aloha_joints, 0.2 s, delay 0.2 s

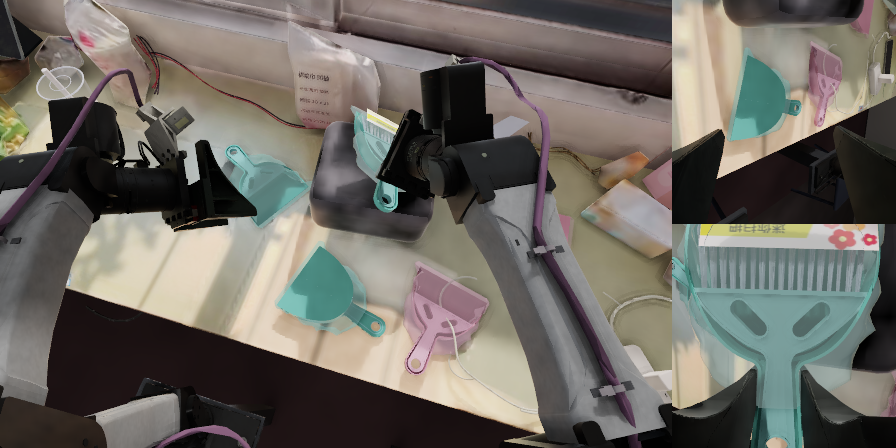R joints 27 111 109 -47 -4 33, 432 22 211, 56 35 -75, 4 -92 -39, 30. L joints 26 82 72 -57 50 0, 302 233 206, 55 -58 -60, 3 -70 71, 82. Camera 101 14 702, 41 12 -90, 28 -96 0
[0.458, 1.435, 1.253, -1.000, 0.871, -0.005, 0.94, 0.466, 1.935, 1.900, -0.816, -0.061, 0.574, 0.34]

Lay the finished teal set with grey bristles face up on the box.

[0.468, 1.441, 1.273, -1.016, 0.881, 0.003, 0.94, 0.561, 2.133, 2.123, -0.911, 0.194, 0.377, 0.00]
